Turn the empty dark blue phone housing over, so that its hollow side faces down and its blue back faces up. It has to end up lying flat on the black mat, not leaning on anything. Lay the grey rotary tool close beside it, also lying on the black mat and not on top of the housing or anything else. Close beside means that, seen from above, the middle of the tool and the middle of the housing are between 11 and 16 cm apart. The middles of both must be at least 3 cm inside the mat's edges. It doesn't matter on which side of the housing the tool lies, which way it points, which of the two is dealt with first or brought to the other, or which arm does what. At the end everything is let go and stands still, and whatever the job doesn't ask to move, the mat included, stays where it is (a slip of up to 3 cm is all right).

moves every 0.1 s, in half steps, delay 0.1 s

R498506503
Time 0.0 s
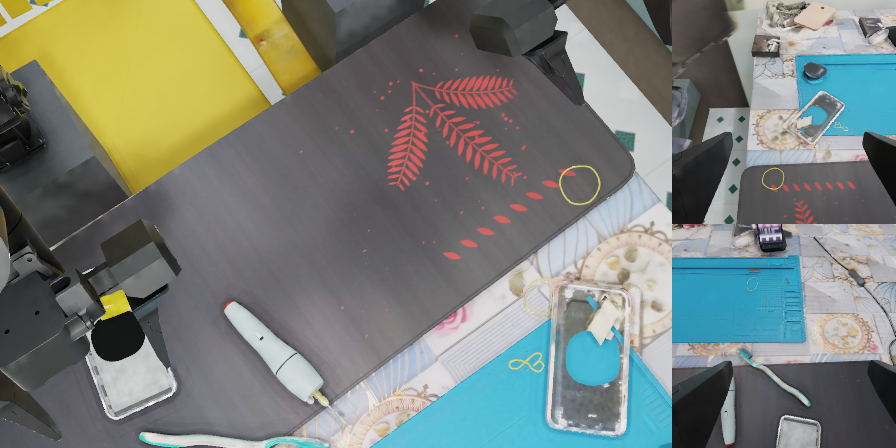C574 R454656260543567439417502444086 L552650322544561434417501445085

R492522512503502502500
R484548525508504503500
R477570535509508501500
R471590545509510504500
R467602552511510505500
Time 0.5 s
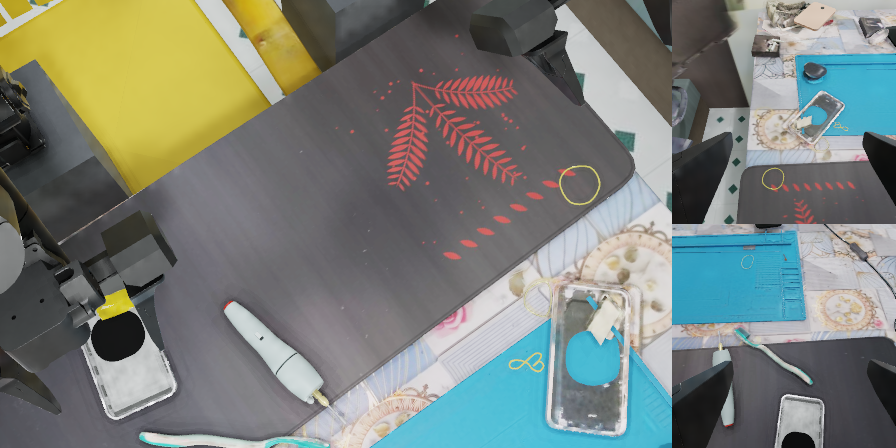C574 R449670267538572442414503448086 L552650322544561434417501445085

R461610558513510506500
R457618560513510506500
R457612556510510506500
R458604551510510506500
R464590546508508505500
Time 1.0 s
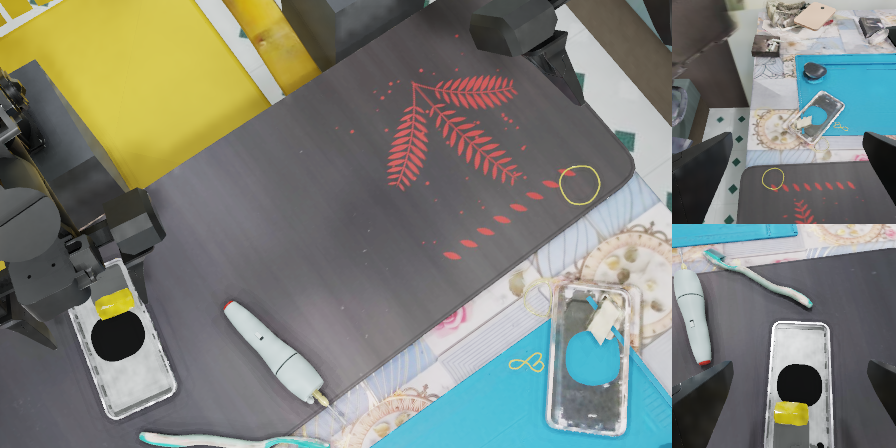C574 R438697282528580447410503456086 L552650322544561434417501445085

R471570534505506503500
R483540520
R493516507
hold
hold
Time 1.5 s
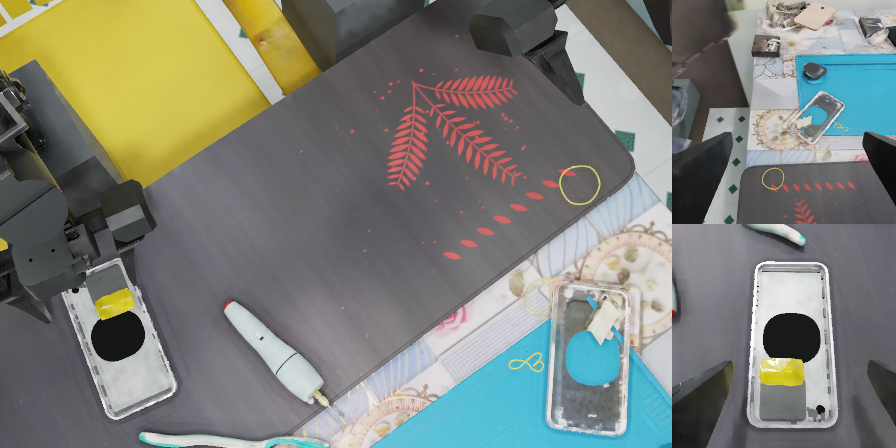C574 R434707287526581448409502459086 L552650322544561434417501445085

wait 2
R504510498503502499500
R508520495
R508524495504500498500
R506524494
R503524492503500499500
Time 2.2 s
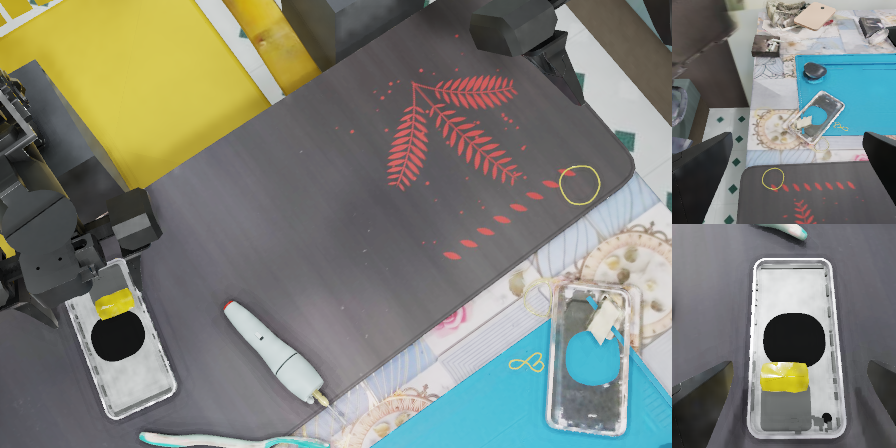C574 R435711286526582449408504460086 L552650322544561434417501445085

R503522495
R503518495
R502518497
R502516497
R502514497
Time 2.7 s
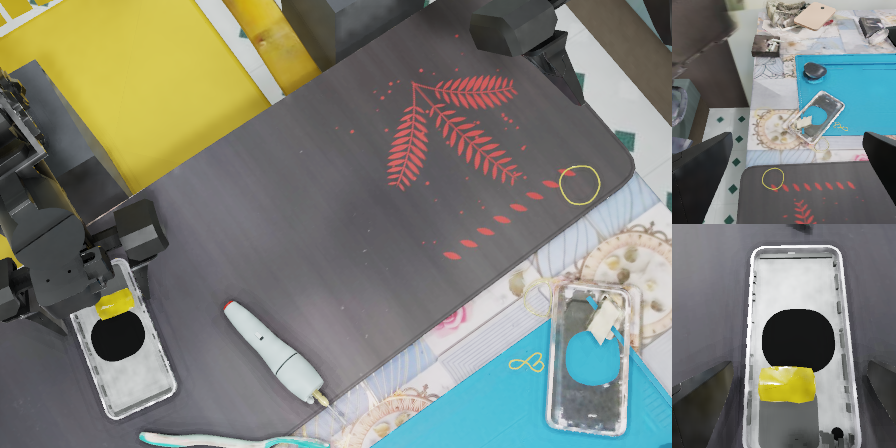C574 R435715285526582449409505460086 L552650322544561434417501445085

R502514497
R501508498
hold
hold
R500500500502500501481
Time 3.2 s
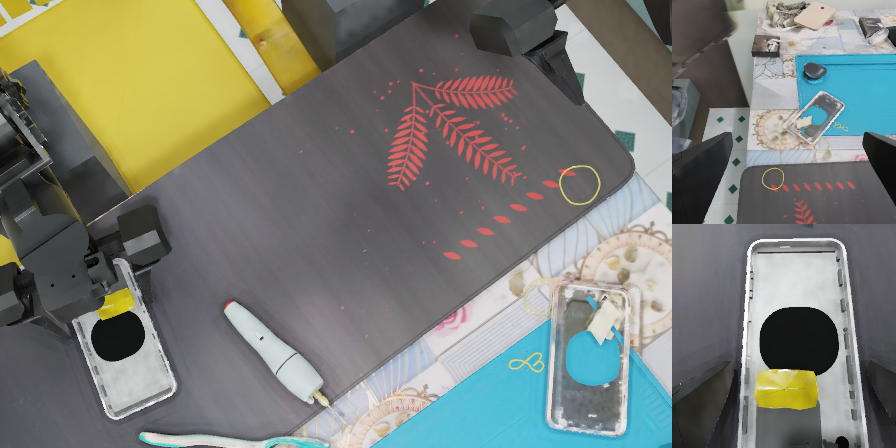C574 R436717285526582449409504460086 L552650322544561434417501445085

R500500500502500501481
R500500500500500500492
R500498500500500500495
R499500502500500500495
R500500500500500500495
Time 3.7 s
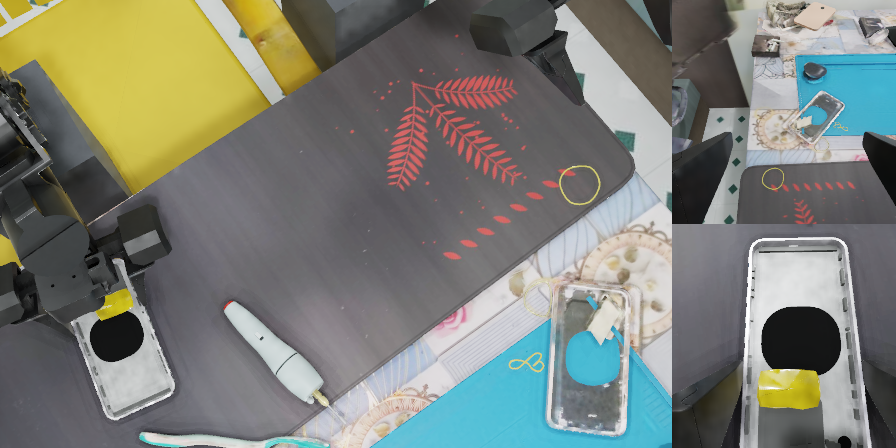C574 R436717285526582450409504460073 L552650322544561434417501445085

R500490500500500500505
R500478500
R500470500
R500470500
R500478500
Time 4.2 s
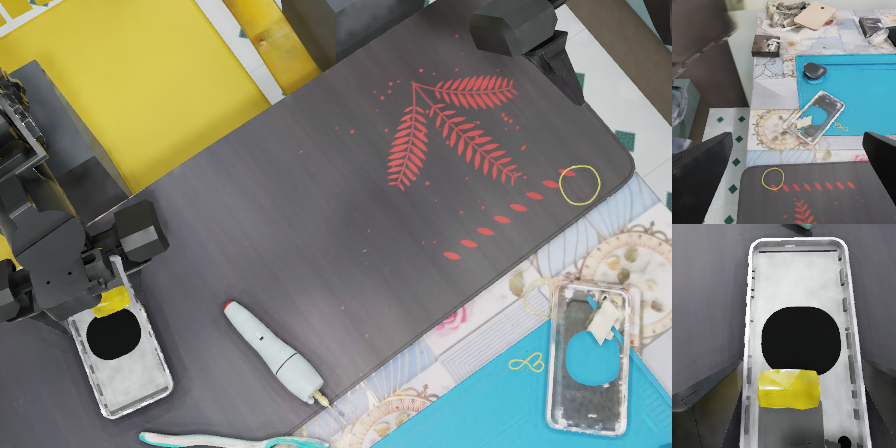C574 R436713285526583450409504460073 L552650322544561434417501445085

R500490500
hold
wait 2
R503496499499502497500
R513492499499504490500
R525486497500504481500
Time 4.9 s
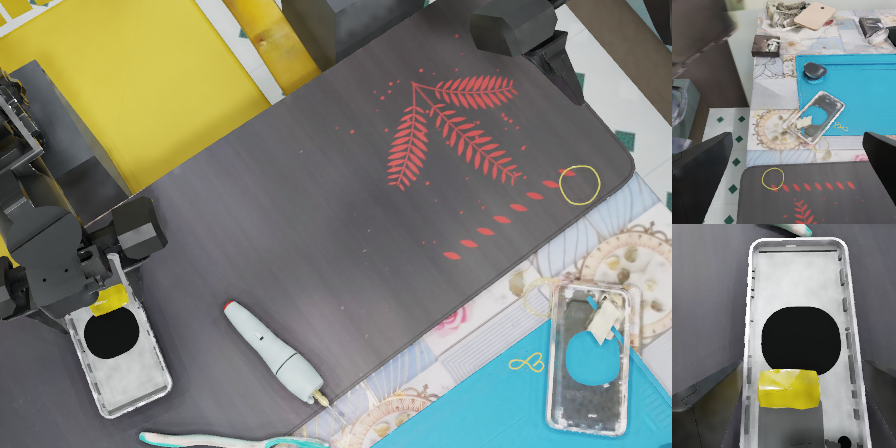C574 R436711285527582449408506461073 L552650322544561434417501445085

R540480497499506471500
R553470498500508462500
R561464501502508456500
R568458505506508449500
R573448511511506445500
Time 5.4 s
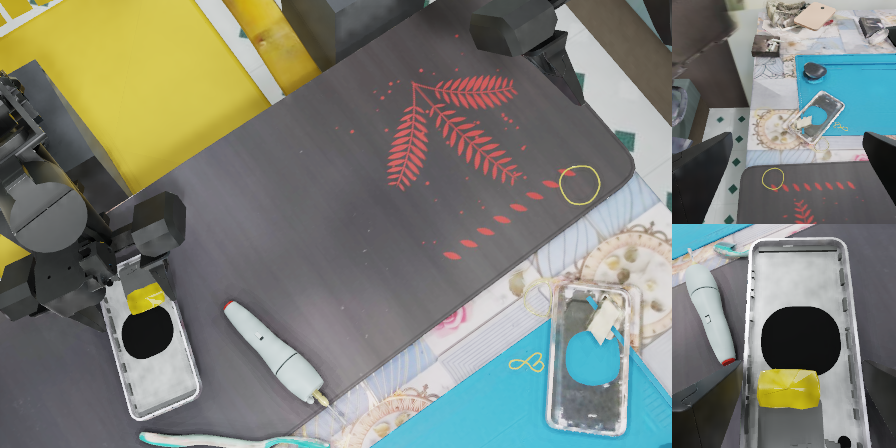C574 R450704285549570448413536467073 L552650322544561434417501445085

R575442520515504443500
R574436526517500440500
R572432532522498440500
R566428538526494441500
R562426544527490443500
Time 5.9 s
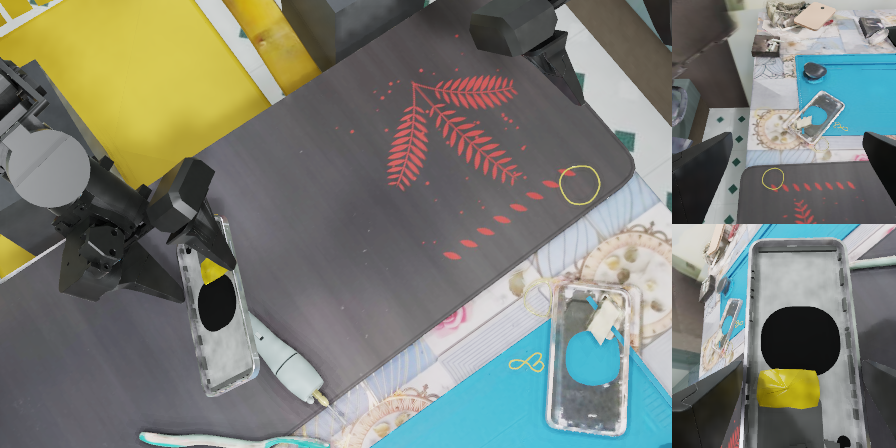C574 R469689291578545456442579479073 L552650322544561434417501445085

R552428548528488449500
R545432552529484455500
R536436552529482459500
R528442549527482462500
R521450545524484470500
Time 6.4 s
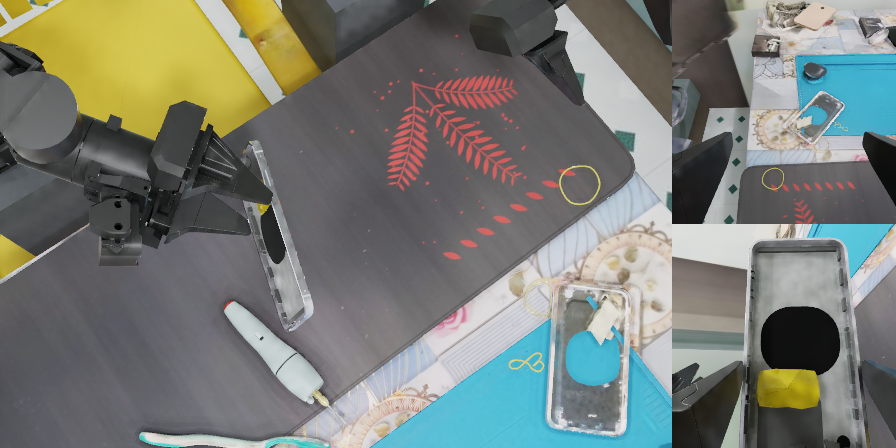C574 R480674302594521473476597495073 L552650322544561434417501445085

R515460536520486477500
R509470527515488484500
R505482518508492491500
R503494507
hold
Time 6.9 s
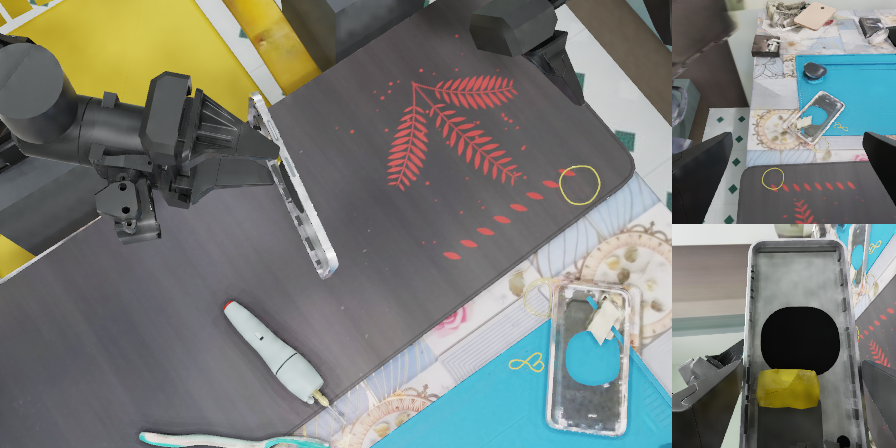C574 R483666310598509484492599507073 L552650322544561434417501445085

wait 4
L499500497
L497502491493498503500
L492506483487498509500
L486512474481496514500
L479512465476496518500
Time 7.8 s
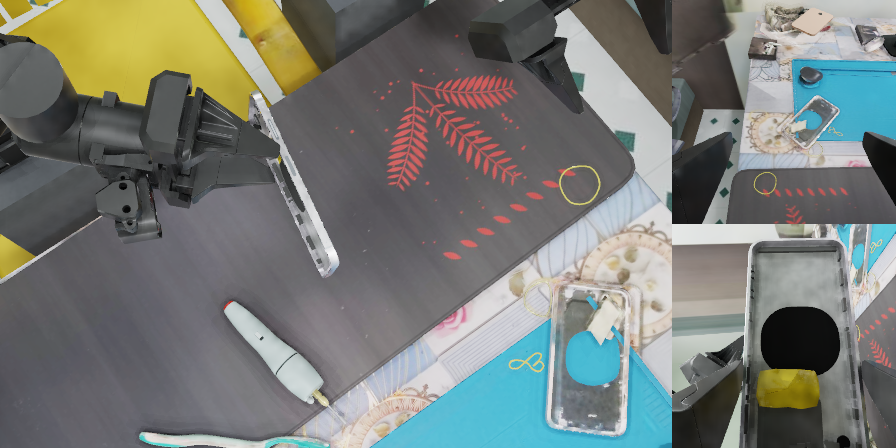C574 R483666310598509484492599507073 L551651319542558430418492444085

L473514461472496522500
L466518457469498526500
L459520457466498531500
L454520456465498537500
L448520459464500541500
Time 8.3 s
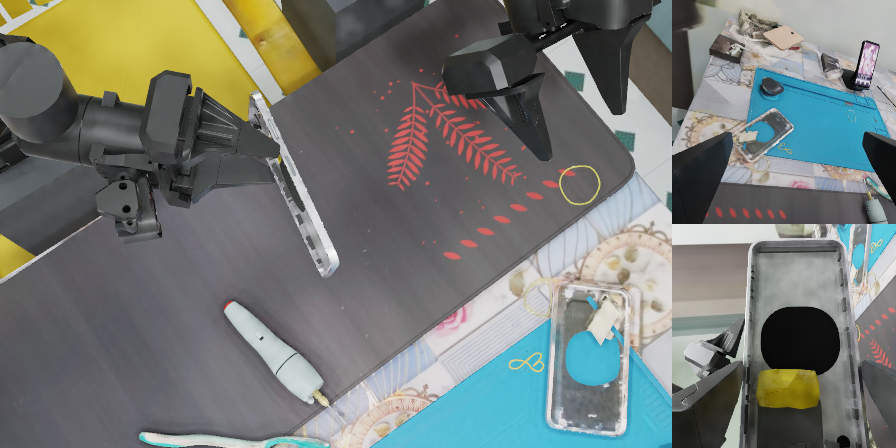C574 R483666310598509484492599507073 L542655309533546417426458448085

L441522462463504543500
L437522469465504544500
L432520476467508548500
L428518482469510549500
L430518491470510550500
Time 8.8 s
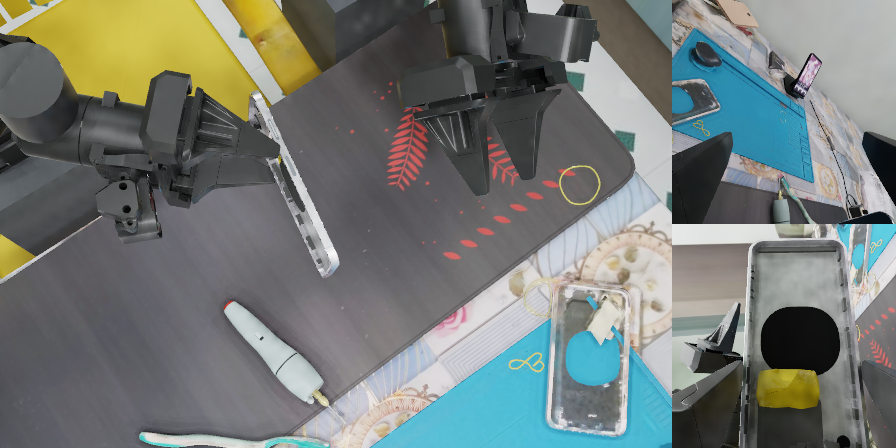C574 R483666310598509484492599507073 L526660302514528405448420469085

L426518497475514550500
L429516504478516550500
L432516509480516546500
L438514515484516544500
L443512518487516539500
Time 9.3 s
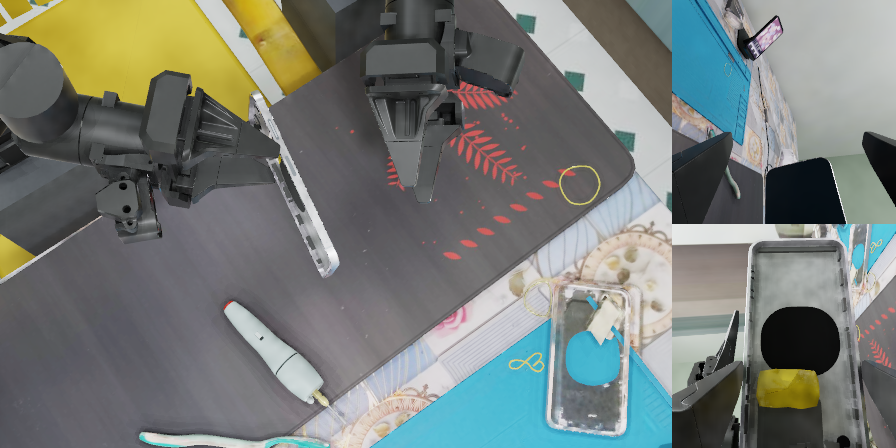C574 R483666310598509484492599507073 L509664302495511401484402490085

L449510520489516536500
L457510520492514531500
L465508518494512525500
L475506513496510517500
L487502509498506511500
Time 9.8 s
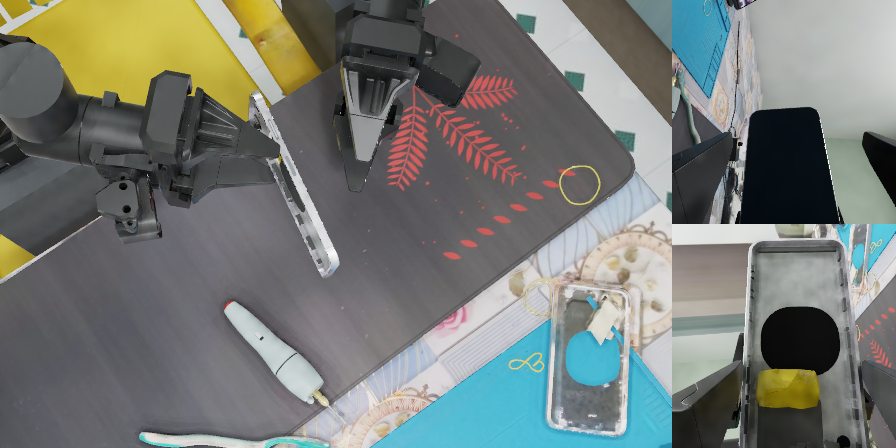C574 R483666310598509484492599507073 L499666307483501401507400498085

L495502504
hold
hold
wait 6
L495502492502502501500
L491506485502506501500
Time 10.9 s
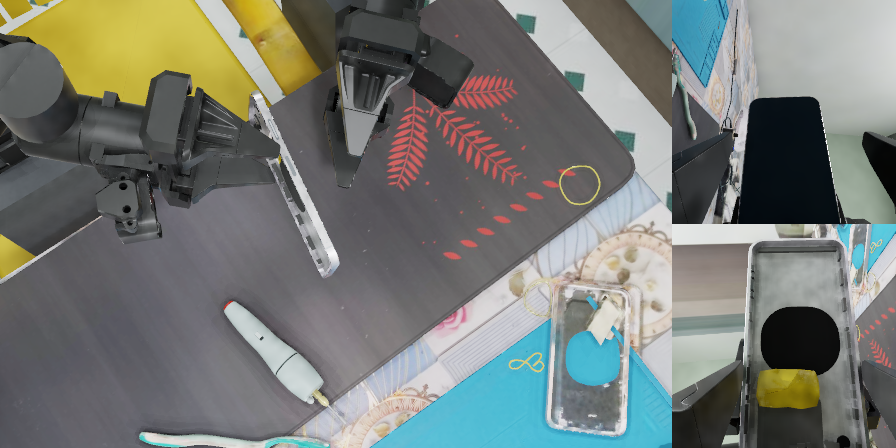C574 R483666310598509484492599507073 L498666307481501402509400498085

L487508482502508501500
L491502487
L491502487502504501500
L491504487502506501500
L489502488502506501500
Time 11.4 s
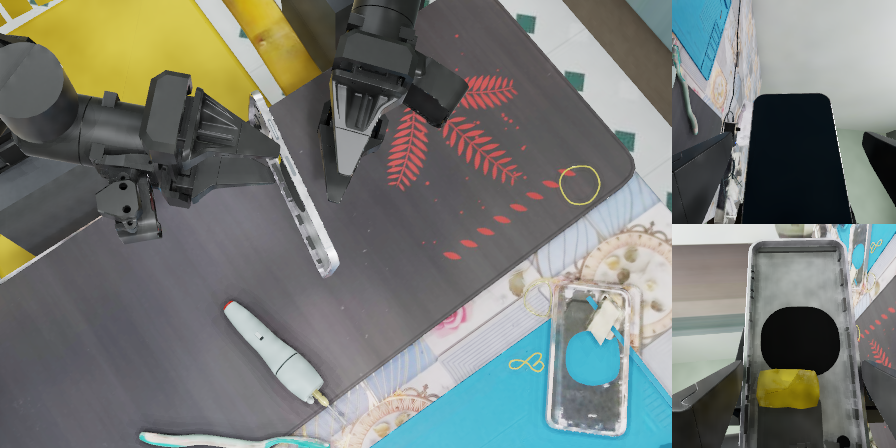C574 R483666310598509484492599507073 L496668303476502403510401496085

L490502489502506501500
L493500493
L494500494
L493500493499502502500
L491500492499504502500
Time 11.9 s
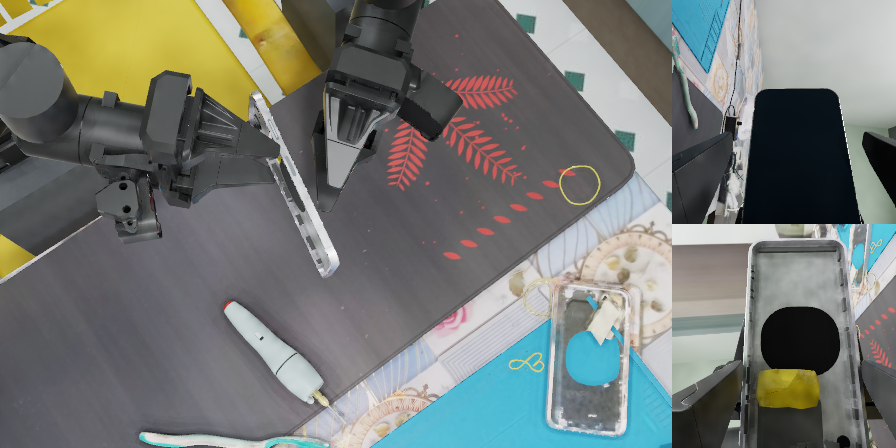C574 R483666310598509484492599507073 L493668302473502404511401495085

L493500493
L494500494500504500500
L495498492
L493498493
L490500494500504500500
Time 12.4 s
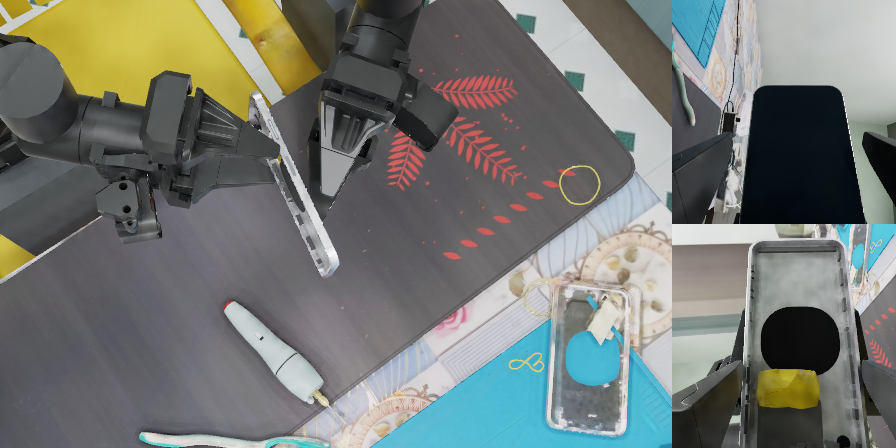C574 R483666310598509484492599507073 L492668300471502404511401495085

L493500493
L494498494
L494498494500502500500
L493498493
L493498493499504502500
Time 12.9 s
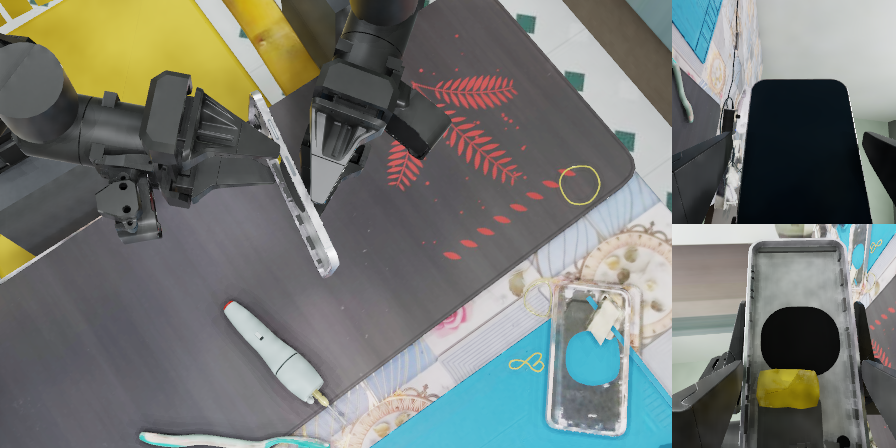C574 R483666310598509484492599507073 L490668299469502405511401494085

L495498497
hold
L500502500501500498483
L501500498500500500483
L501498498500500500494
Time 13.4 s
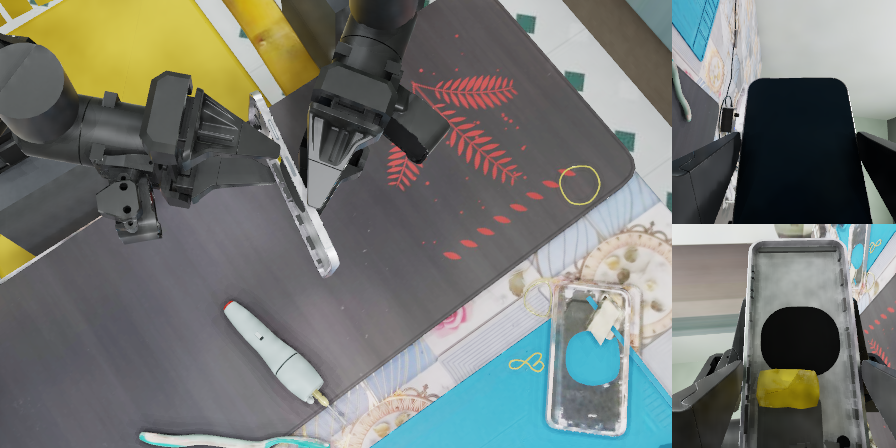C574 R483666310598509484492599507073 L490668298468502405511401495073

hold
hold
hold
L500500500500500500506
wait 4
R500498500500500500514
R499500502500500500513
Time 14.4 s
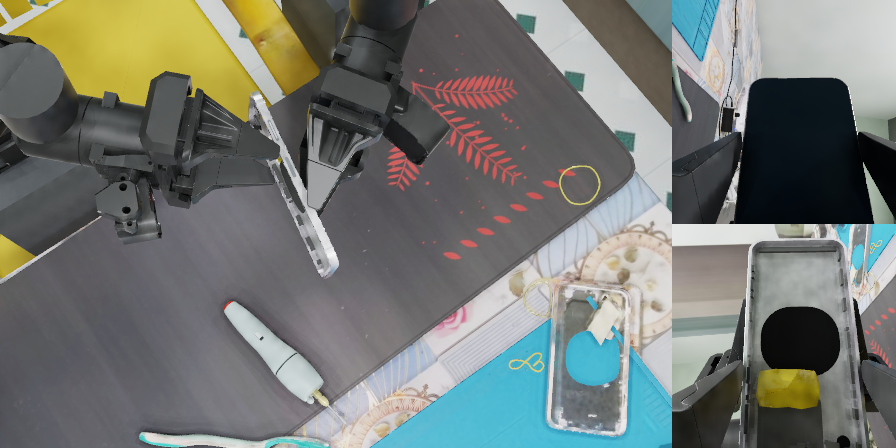C574 R483666309598509484492599507076 L490668298468501405511401495073

R500500500500500500509
hold
hold
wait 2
R496500500500502500500
R489498498
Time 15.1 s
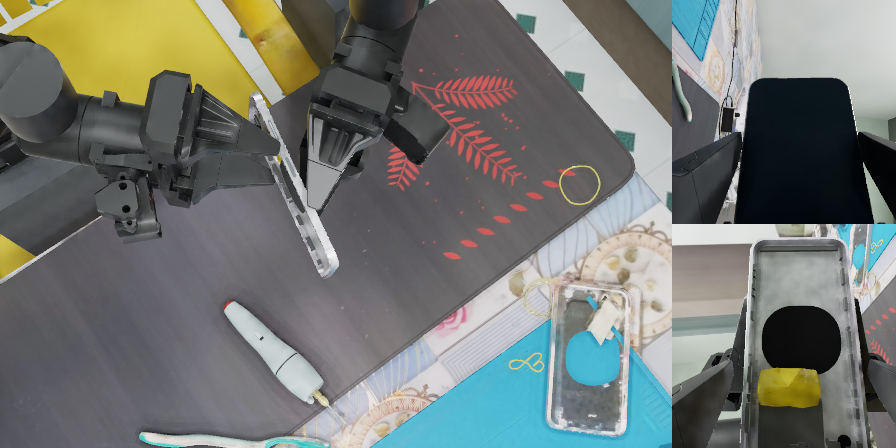C574 R483665310598509484492599507086 L490668298468502405511401495073

R489500498500502500500
R492502497
R494500498500502500500
R492500497
R491500499500504500500
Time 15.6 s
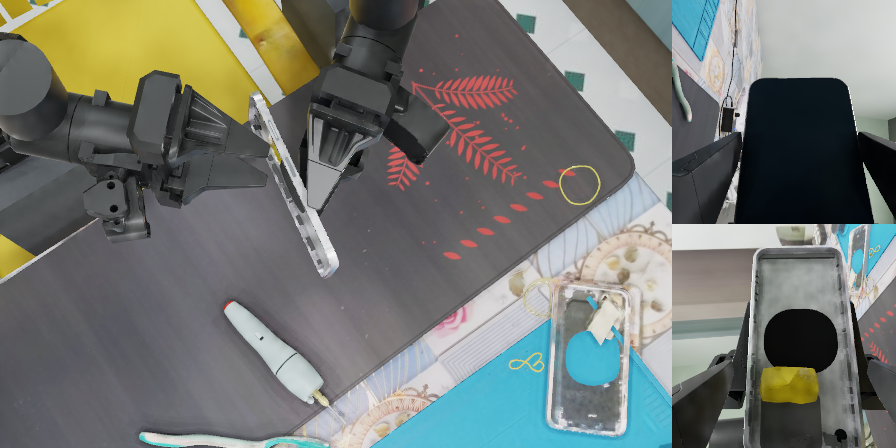C574 R481665309598509482493599507086 L490668298468502405511401495073

R491502499
R491502499
R494500498
R496500500500502500500
R494500498
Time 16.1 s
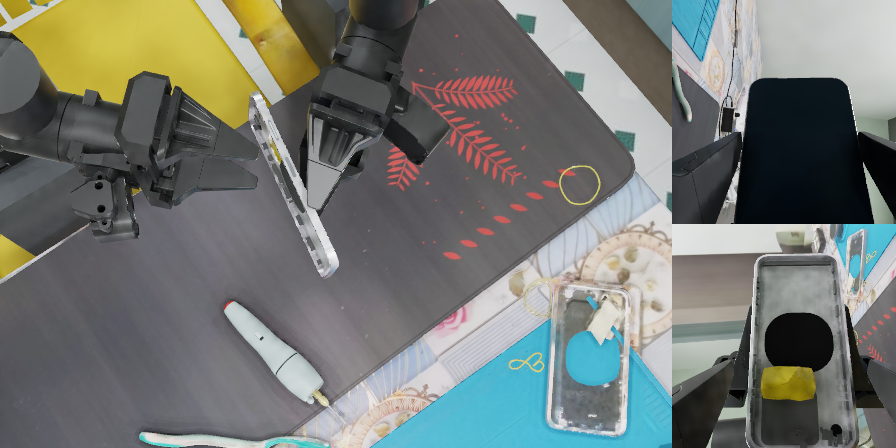C574 R479665309598509480493599507086 L490668298468502405511401495073

R489498498
R491500499499502502500
R491500499
R496500500
hold
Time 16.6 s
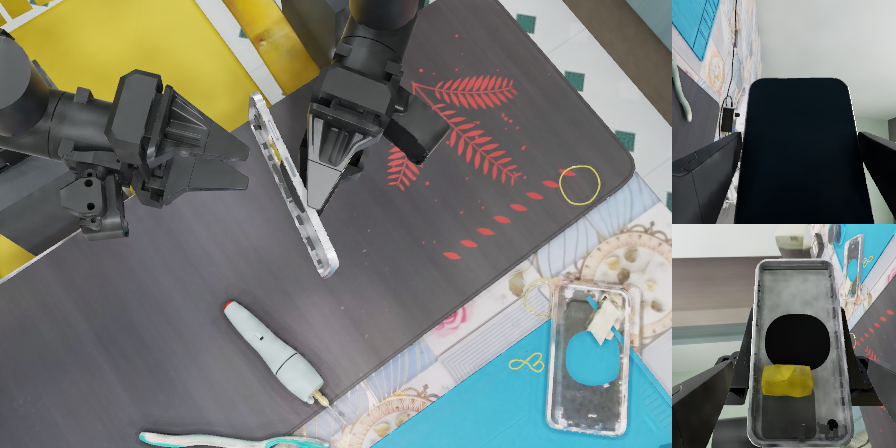C574 R477665308597509478492599507086 L490668298468502405511401495073

hold
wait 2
R501500498500502500500
R501496491495504504500
R499496483490506508500
R499492471482510513500
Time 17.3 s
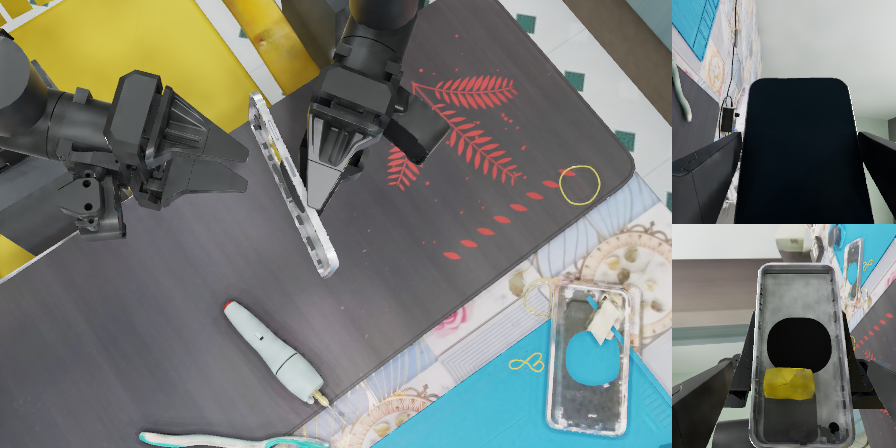C574 R477664306597511477490599503086 L490668298468502405511401495073

R499492461478512516500
R498490456474512522500
R495490449471512527500
R491488444468514532500
R488488440467514536500
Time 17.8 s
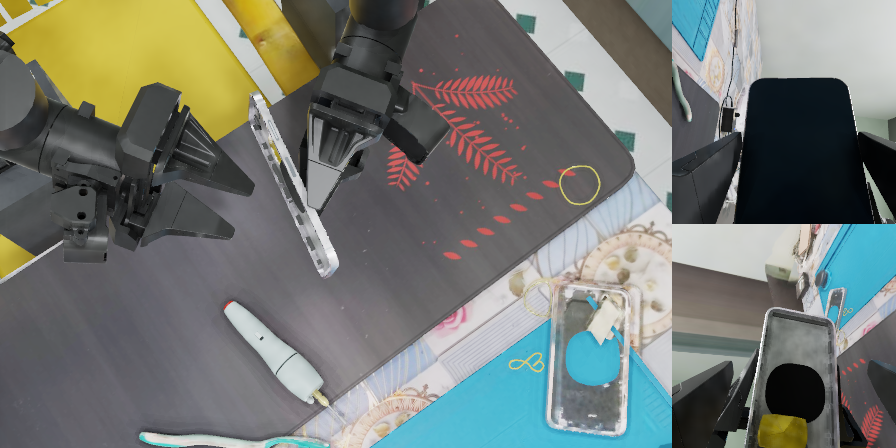C574 R476662295590523464470594483086 L490668298468502405511401495073

R485488438468512539500
R481490438466510542500
R476490437466508545500
R472492439470506547500
R467490441471504548500
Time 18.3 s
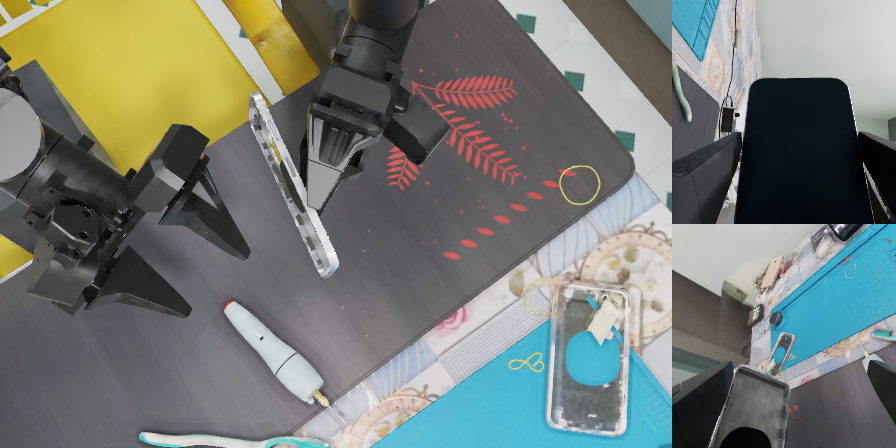C574 R470659279576541449437568462086 L490668298468502405511401495073

R465492444473502549500
R464492448476500549500
R463494455480498546500
R462494459483496546500
R464496463487496542500
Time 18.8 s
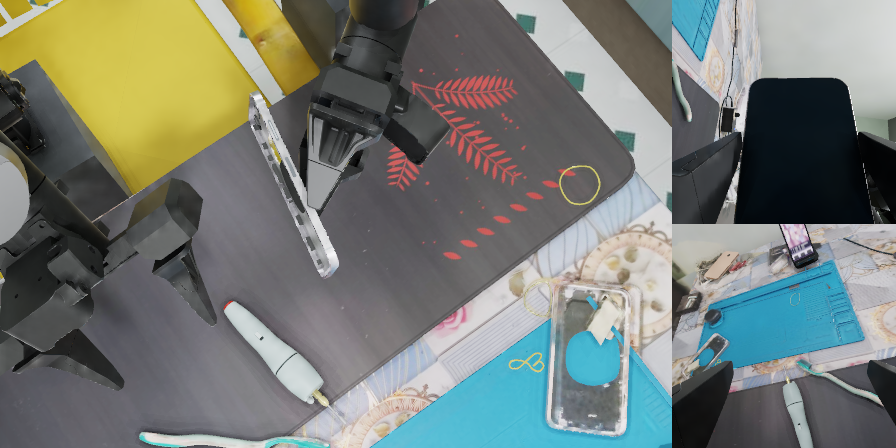C574 R461657267557558441418529450086 L490668298468502405511401495073

R467496470490496538500
R470496476491496532500
R474498481493496526500
R483498486495496518500
R489500491500498512500
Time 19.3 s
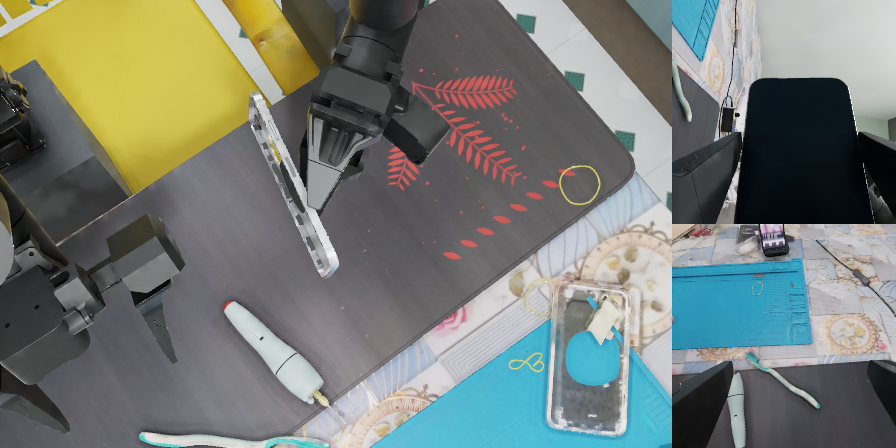C574 R454656261544566439417504445086 L490668298468502405511401495073

R496500495
R498502499
hold
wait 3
L500506500
L500510496502498494500
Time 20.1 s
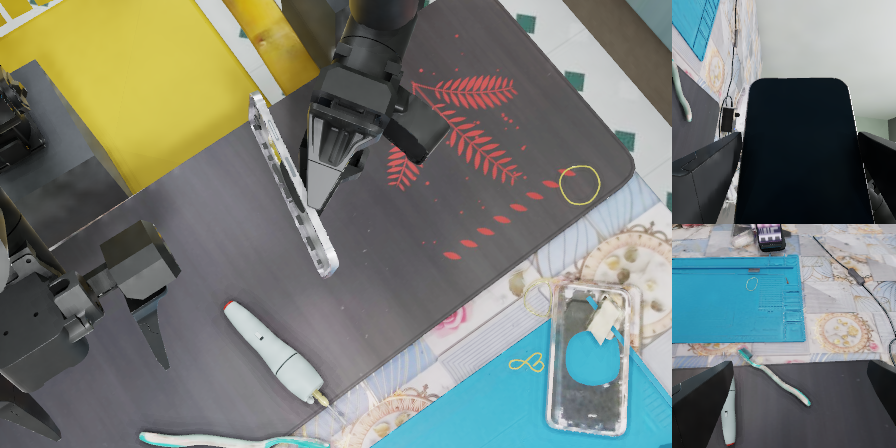C574 R453656260542568440417503445086 L490668298468502405511401495073

L504516491503494485500
L504524486505492477500
L505532484507492471500
L506540483509492463500
L506548483511492457500
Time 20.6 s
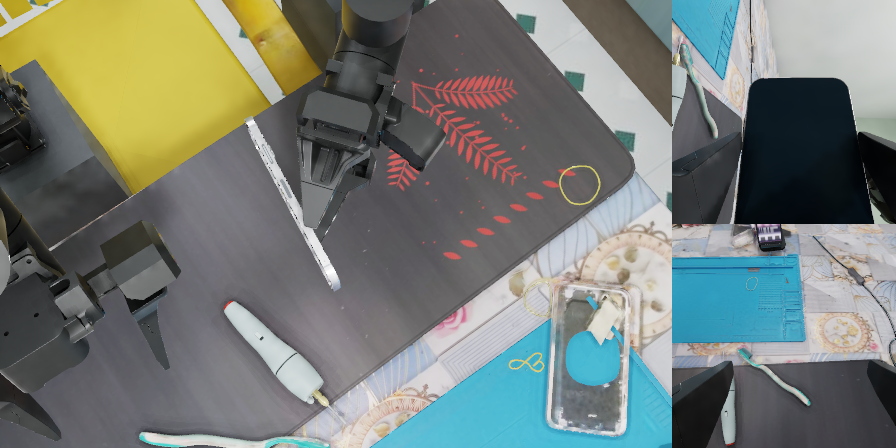C574 R453656260542568440417503445086 L491675295475513404491401489073

L508552484514492452500
L507554485515494448500
L508560491518498443500
L509562494520500439500
L511562498523504439500
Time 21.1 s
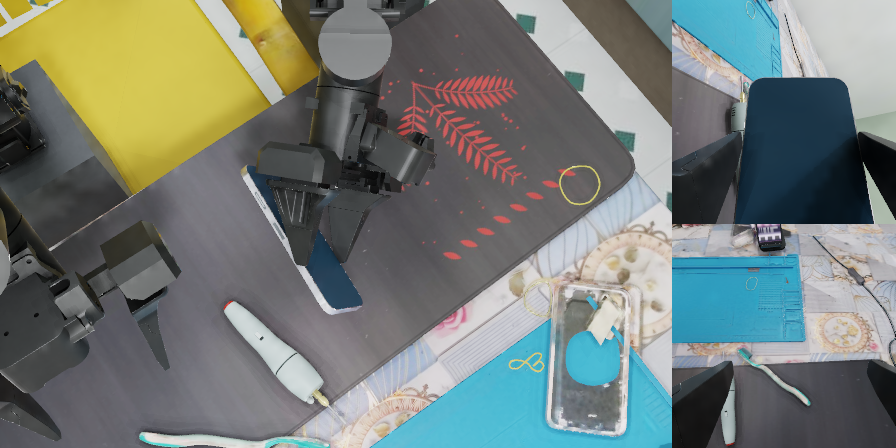C574 R453656260542568440417503445086 L493690293489535407448418475073

L511560502523506439500
L510556506524510440500
L509552508524512440500
L511548509525514442500
L510542511523514449500
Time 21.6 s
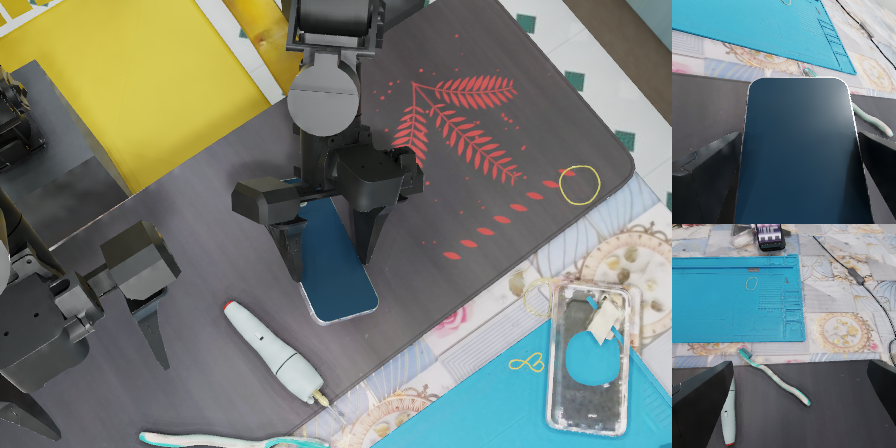C574 R453656260542568440417503445086 L496704295504556417413462470073

L509534513523514453500
L509528513520514461500
L508520510516512468500
L505514508511508476500
L502510504507504485500
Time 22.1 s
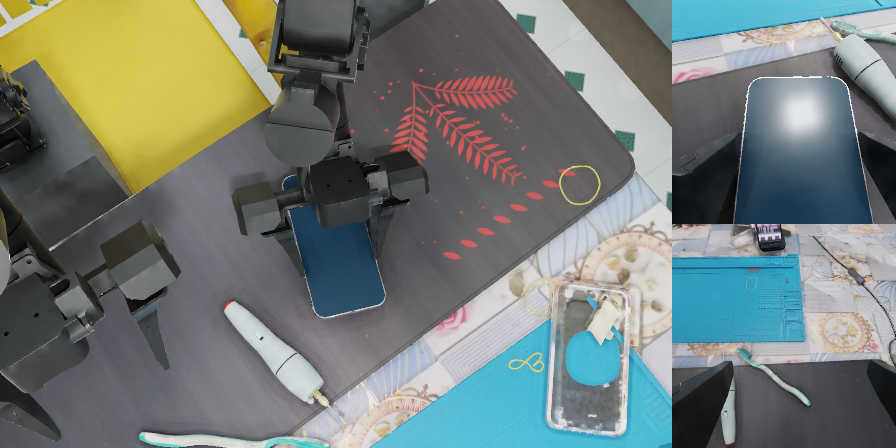C574 R453656260542568440417503445086 L498710297514566426403494476073

L502504501503502495500
hold
hold
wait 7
L498508499
L498516499
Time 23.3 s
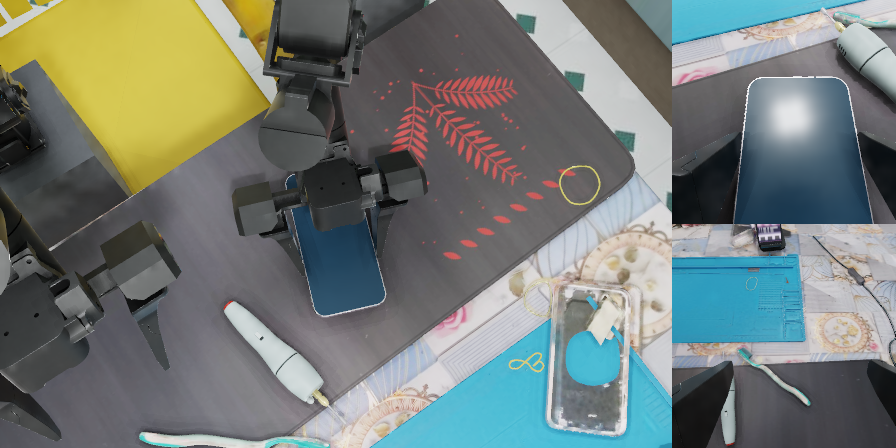C574 R453656260542568440417503445086 L498711298516566427403499477073

L499520502
L502518501
L502518501
L502514501
L499514502
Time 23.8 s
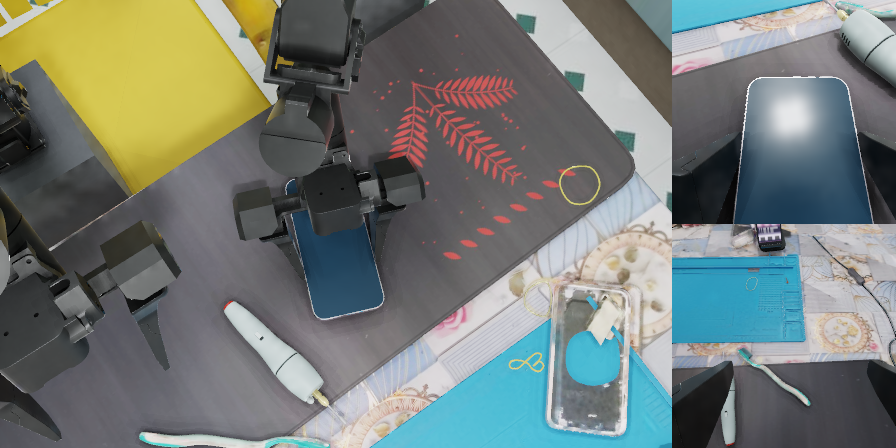C574 R453656260542568440417503445086 L498715297516566427403498478073

L502514501
L502510501
L499506502500500500514
L501504503501500498513
L501502503501500498509
